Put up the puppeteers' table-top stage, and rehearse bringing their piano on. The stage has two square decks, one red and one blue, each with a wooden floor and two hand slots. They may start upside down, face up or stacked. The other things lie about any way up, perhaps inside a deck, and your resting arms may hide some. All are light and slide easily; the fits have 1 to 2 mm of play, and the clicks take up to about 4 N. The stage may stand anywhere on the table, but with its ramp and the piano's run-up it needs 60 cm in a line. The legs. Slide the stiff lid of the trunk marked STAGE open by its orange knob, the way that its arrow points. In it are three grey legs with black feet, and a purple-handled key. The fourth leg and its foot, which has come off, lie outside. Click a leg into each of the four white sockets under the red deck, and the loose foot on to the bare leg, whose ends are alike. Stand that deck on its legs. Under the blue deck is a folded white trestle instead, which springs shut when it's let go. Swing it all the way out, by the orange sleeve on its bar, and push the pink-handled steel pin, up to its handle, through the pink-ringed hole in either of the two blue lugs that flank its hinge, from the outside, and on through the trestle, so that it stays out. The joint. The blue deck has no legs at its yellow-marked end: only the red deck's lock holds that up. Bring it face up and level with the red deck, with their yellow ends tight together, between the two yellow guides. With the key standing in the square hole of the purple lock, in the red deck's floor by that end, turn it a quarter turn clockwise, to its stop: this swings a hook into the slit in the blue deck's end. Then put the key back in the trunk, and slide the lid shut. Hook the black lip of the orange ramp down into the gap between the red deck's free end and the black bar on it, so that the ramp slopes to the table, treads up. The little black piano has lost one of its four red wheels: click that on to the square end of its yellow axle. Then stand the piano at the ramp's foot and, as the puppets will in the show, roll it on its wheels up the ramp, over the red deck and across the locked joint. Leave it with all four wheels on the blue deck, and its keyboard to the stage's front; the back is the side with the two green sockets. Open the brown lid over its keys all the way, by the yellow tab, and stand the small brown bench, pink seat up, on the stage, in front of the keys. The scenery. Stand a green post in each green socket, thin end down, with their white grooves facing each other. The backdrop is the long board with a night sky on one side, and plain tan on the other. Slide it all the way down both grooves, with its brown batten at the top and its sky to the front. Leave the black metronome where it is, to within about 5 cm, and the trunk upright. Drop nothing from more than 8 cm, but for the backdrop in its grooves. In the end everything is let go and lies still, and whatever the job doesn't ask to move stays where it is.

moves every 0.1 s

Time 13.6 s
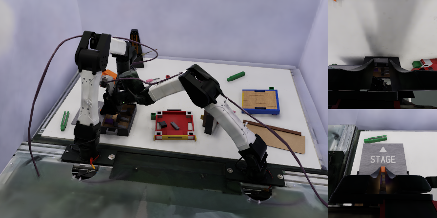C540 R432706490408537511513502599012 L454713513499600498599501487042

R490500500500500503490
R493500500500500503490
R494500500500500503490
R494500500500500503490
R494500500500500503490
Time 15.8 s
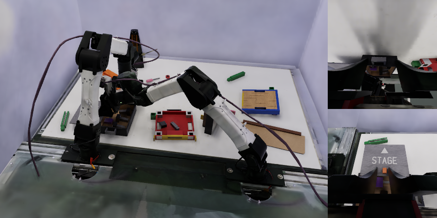C540 R430706489407535511513503599034 L455713512498600497599502487089

R505498503 L496501505
R512496503 L496501505502503500500
R519493503 L496501505502503500500
R530487497 L498501504502503500500
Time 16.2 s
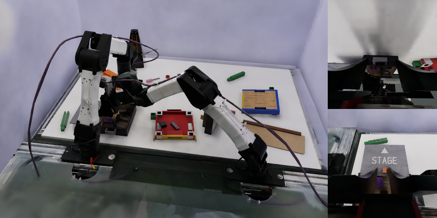C540 R430706489407534511513502599034 L454713512498600497599502486090

R541480493 L499501503
R546475486499505497500 L500501503
R545469482500508498500 L500501502
R535461483502509502500
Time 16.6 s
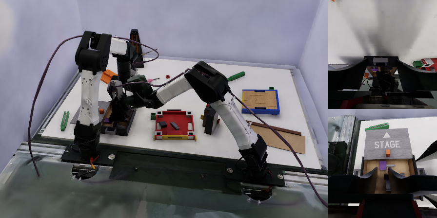C540 R445709484410543513517506598034 L454713513498600498599502485090

R529444499504511506500
R527440512505511507500
R529439522505511507500
R533440526505510506500 L500501498
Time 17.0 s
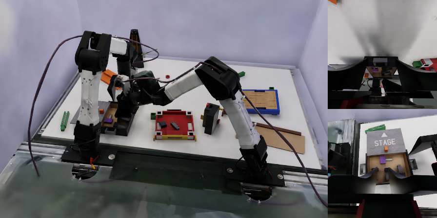C540 R452701484412542521525505597034 L454713513498600499599501485090

R538443532505510506500 L499501498
R539446531505509505500 L499501498
R538448528504508504500 L499501498
R536449525504506504500 L499501498
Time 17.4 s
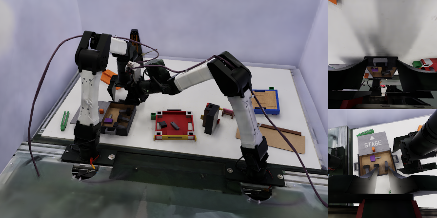C540 R462692494414541530535505594034 L454713513498600499599501485090

R535449523504505504500 L499501498
R536448524505505504500 L500501498
R536447524505504504500
R533445522506503504500
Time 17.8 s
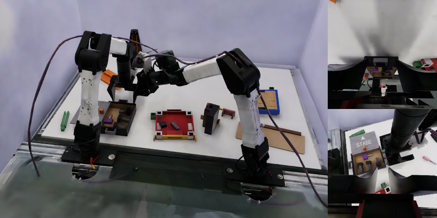C540 R473687502417543536543506590034 L454713513498600498599502485090

R532441522507502505500
R531436523508502506500
R530434522508502506500
R531433523508502506500
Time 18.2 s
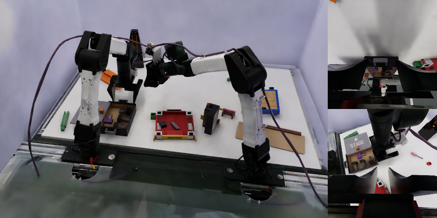C540 R482681511420544541548507587034 L454713513498600498599502485090

R531433522509503505500
R531436520508503505500
R531438519508508504500
R531439518508513504500
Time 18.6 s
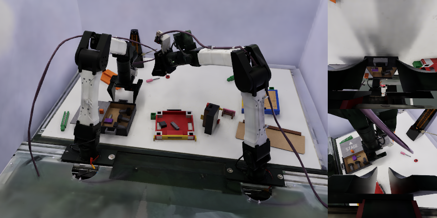C540 R491673519423544547555506583034 L454713513498600498599502485090

R522446511508511504500
R515452506508508504500
R510457503508504505500 L500493499
R508459502508503505500 L499485499
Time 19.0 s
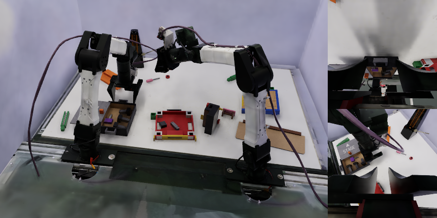C540 R494670520427545551559506580034 L454713513498600498599502485090

R507459502508502505500 L499471500
R507458502509502505500 L500458502
R506460501509501505500 L500450497504500499500
R505467501507501504500 L499449487506499498500
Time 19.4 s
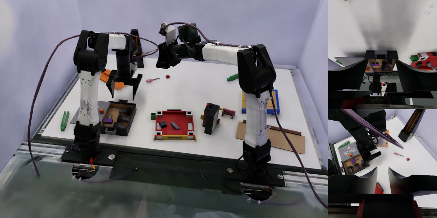C540 R495663520426540554561504579034 L454704512498600499599501485090

R502480501505500503500 L497458481505499499500
R499495502 L496472472504498499500
R498507502 L494487461501498500500
R498509502 L494498458500499501500
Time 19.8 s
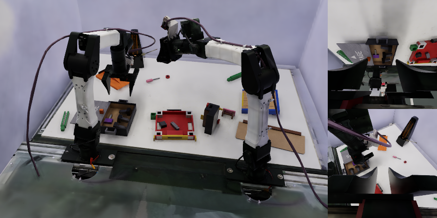C540 R496658520426536556561502579034 L452694503500600504599501486090

R498509502 L496499459
R499509501 L496498461504499500500
R499510501 L496500464504498500500
R499510501 L496503465505498500500
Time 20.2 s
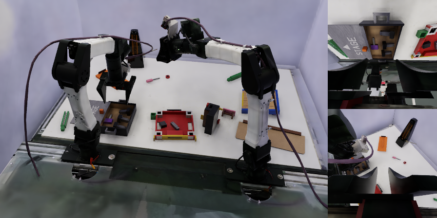C540 R496657521425535556561502579034 L450693487500600505599500486090

R500511501 L497505469505498500500
R500511500 L497508471504498501500
R500510500 L498506482504498501500
R501507499 L499508489504498501500
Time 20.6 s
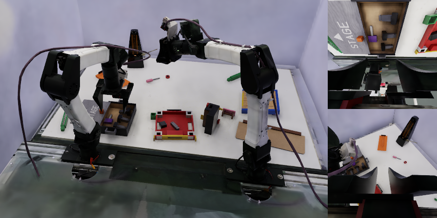C540 R495659521426536556561502579034 L449695477501600508599500486090

R501504499 L499510492504498501500
L499512493504498501500
L500510495505498500500
L501508499505498500500
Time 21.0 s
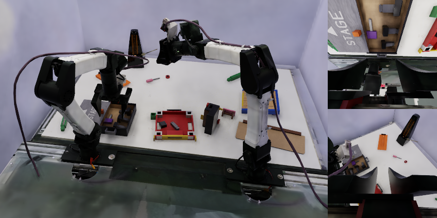C540 R496660521426537556561503579034 L448697472500600509599501487090

L501507501505498500500
L501507502504499500500
L501507502504499500500
L501507501504499500500
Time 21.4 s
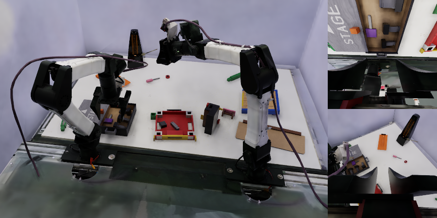C540 R496660521426537556561503579034 L447699469501599511599500487090

L502505503504499501500
L502503505503499501500
L503502507503499501500
L502502508
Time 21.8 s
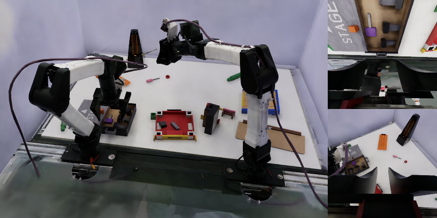C540 R496660521426537556561503579034 L447700468501599512599500488090

L502502508
L502502507
L501502506
L501502504
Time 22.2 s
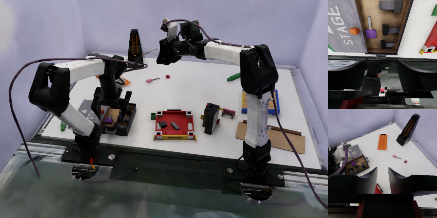C540 R496660521426537556561503579034 L448700470501599515599501488090

L500502503
hold
hold
hold
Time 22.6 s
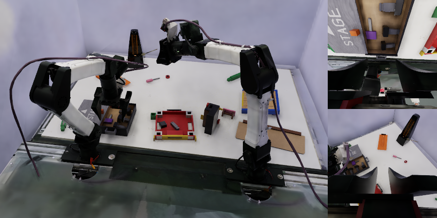C540 R496660521426537556561503579034 L448701471500599515599502488090

hold
R509496499500505500500 L501500499497495499460
R518493498499510500500 L503500499495490499460
R530486497500512500500 L513500501493487498460
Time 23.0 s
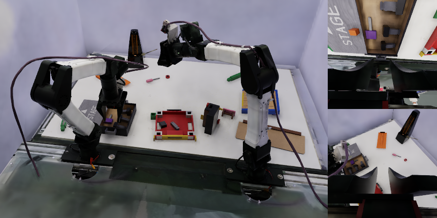C540 R498662521428539557563502577034 L448702470499599512600502492050

R540474495501512501500 L523497503493485497476
R547466494502511502500 L532494506493484496481
R549467493501510502500 L541492508495485495492
R547473492499508501500 L545492508495485495500
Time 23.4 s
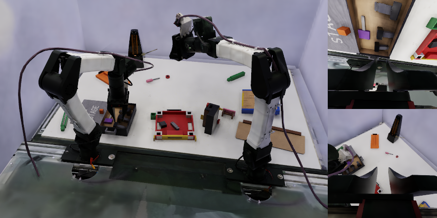C540 R511653521435536567572500570034 L456702472498600505600502504029

R544481490497507500500 L547493508496486495500
R529491490496504500500 L535493506497488495500
R529491489496504500500 L536493506497489495500
R529489487497503500500 L538493507497489495500
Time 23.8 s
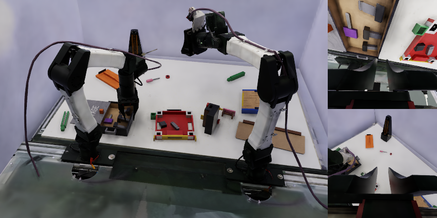C540 R523648520440536572577500564034 L466703474499600501599501514029

R537484487497504500500 L547493509497490496500
R528485488498502500500 L536494506497492496500
R525484487498504501500 L537495506497491496500
R522485488498507501500 L539494507497490496500
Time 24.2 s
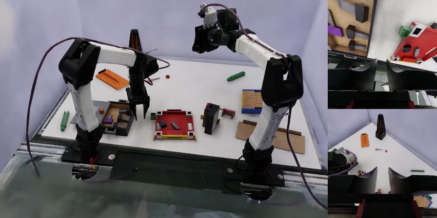C540 R533645519446538575581501558034 L476703476500600499598500521029

R524484489498509501500 L545494508496490496500
R520485492499508501500 L549497507495489496500
R512487493500505501500 L548498506494488496500
R504490495499503502500 L546498506494488496500
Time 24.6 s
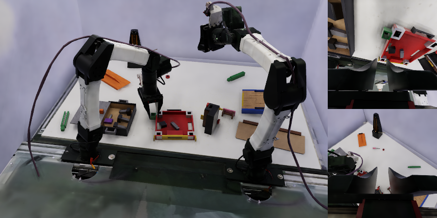C540 R538643517450538578584500554034 L490704479502600496596499529029

R502492496 L542500505494488496500
R501491496 L535501503494488497500
R501490497 L530500501494489497500
R501489497 L526499501494490497500
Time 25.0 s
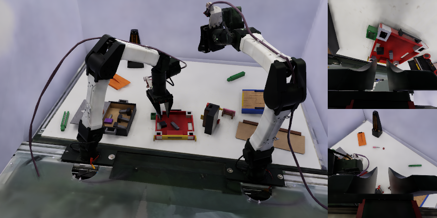C540 R539644517451540577585502553034 L500707481504600492592500539029

R500489498 L523498501495492497500
R500490499 L519497500496493497500
R500493500 L516498499495493497500
R499498500 L513499499495492497500
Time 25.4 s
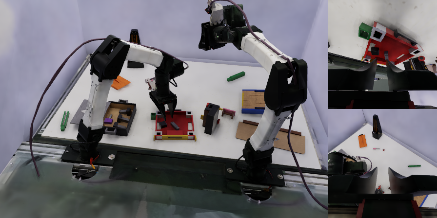C540 R539641516451538578585503552034 L504709482505599489589501545029

L513500500494491496500
R500503501 L512501501494490496500
R499503501 L511500502494490496500
R499502500 L509498501495493497500
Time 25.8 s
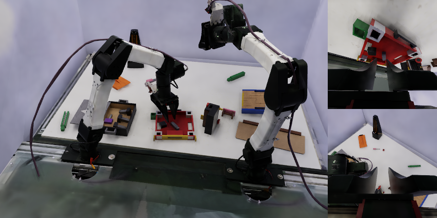C540 R539640516451538578585503552034 L506710482507599486586501552029

R499502500 L506497501496495498500
R499502500 L505495501497497498500
R500502500 L504494502498497498500
R500502500 L504494502498498498500
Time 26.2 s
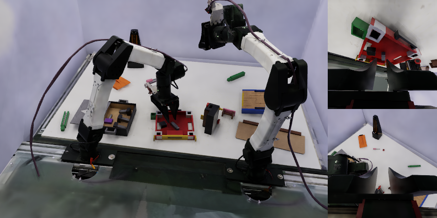C540 R539640516451538578585503552034 L506711481508599485584502554029

R500502501 L504494502498498498500
R500502501 L503495502
R499502500 L502496501
R499502500 L499498499
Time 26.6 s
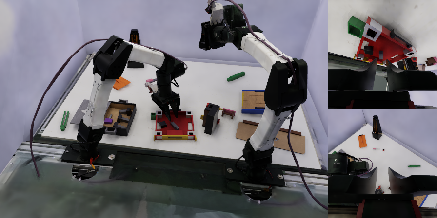C540 R539640516451538578585503552034 L508710483511598485583499555029

R499502500 L498500498
R500502501 L497500498
R500502501 L498500498
R500502500 L498500498
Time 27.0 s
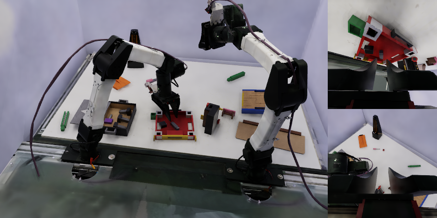C540 R539640516451538578585503552034 L508709482510598484583500555029

R499502500
R499502500
R500502500
R500502501
R500502501 L501503498
L502506495499501499500
L502510495
L502514495
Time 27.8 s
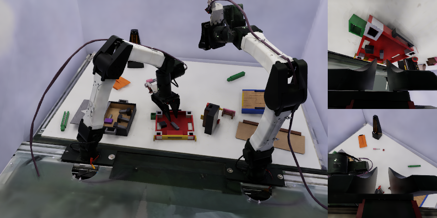C540 R539640516451538578585503552034 L508709482510598483583501555029

L501517495
L501517495
L502515495
L503514495
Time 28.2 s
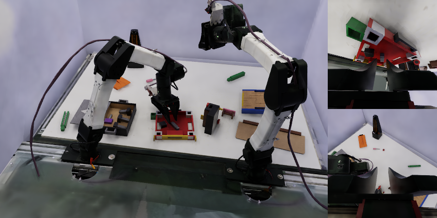C540 R539641516451538578585503552034 L507713482510598482583502556029

L503514495
L503515494
L502512494
L502509495
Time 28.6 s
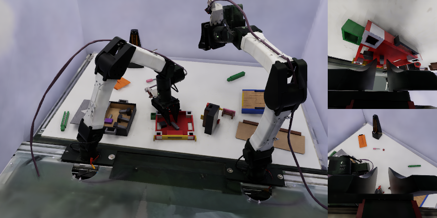C540 R539641516451538578585503552034 L508715481510598483583501556029

L502507495
L502506495
L501506495
L501506495
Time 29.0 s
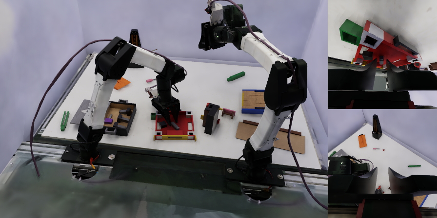C540 R539641516451538578585503552034 L508716481510598483583501556029

L501505495
L501503497
L501502499
hold
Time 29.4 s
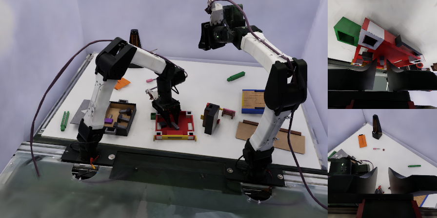C540 R539641516451538578585503552034 L508717480511598482584501555029

L499501500500500501472
L499500500500500501472
L499500500500500501483
L499500500500500501488
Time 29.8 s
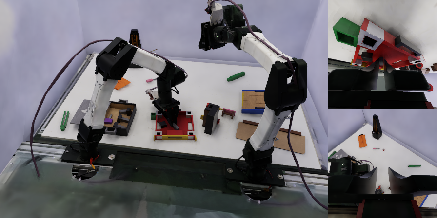C540 R539641516451538578585503552034 L509717480511598483584501555013

L499500500500500500488
L499500500501500500488
L500500501
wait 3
R506499496500504500500 L499489499
R512498492500507499500 L499478499
R524495485500509499500 L500474500502504496490
R536488478501510500500 L501469501503508492490
R536483476502509500500 L504468504505509488490
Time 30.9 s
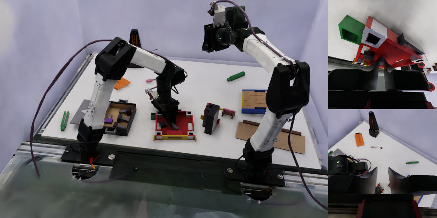C540 R544641514456539581588502547034 L508715479510598482585501553013

R541481475502509500500 L505468506507512485490
R540486474500508500500 L505472505508514483490
R536494476498507500500 L503477505508514484490
R536496475497509500500 L505479507510516481490
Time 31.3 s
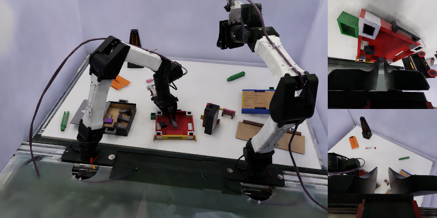C540 R557635508465536587593501537034 L508711478518597484589491544013

R533495473497511500500 L508478509512518478490
R523498479497508500500 L511477511514520476490
R514500485498505500500 L514475513515521475490
R507502491498503500500 L516475515517521475490
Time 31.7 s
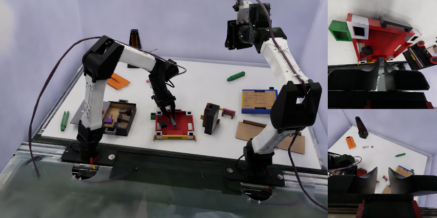C540 R563633503470537588595501532034 L508709479531594487592473529013

R505504495498502500500 L517476515518522475490
R505503495 L517476516519522475490
R505502496 L519474518521522475490
R504501496 L520473519522521475490
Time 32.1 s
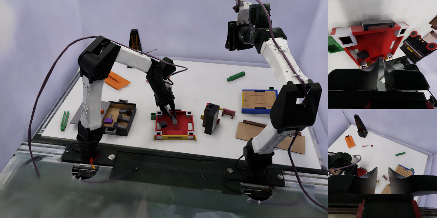C540 R564634503471538588595501531034 L510707480544589491590456508013

R502499496 L521472519523521475490
R501499497 L522471520524521475490
L522471521524521475490
L522470522525521476490
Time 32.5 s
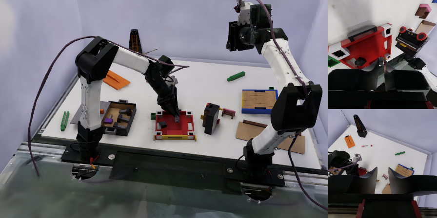C540 R564634502472538588595501530034 L514705483556583495582444489013

L522469522526520476490
L522469521528520476490
L522468520528520476490
L521467521529520476490
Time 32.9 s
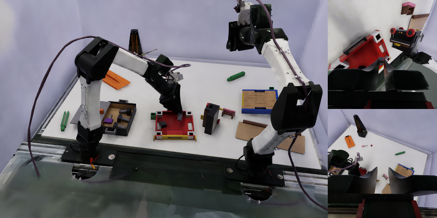C540 R564634502472538588595501530034 L518704486568574498568436464013

L522466522530519476490
L520467521531519477490
L520468520531518477490
L519468519532518478490
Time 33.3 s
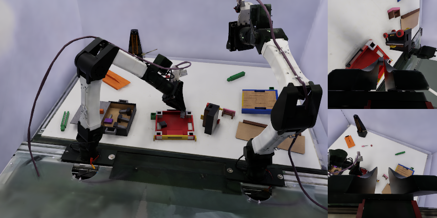C540 R564634502472538588595501530034 L521702488576565500554436446013

L518468519533517478490
L517469519533517478490
L516470518534516478490
L515471517534516478490
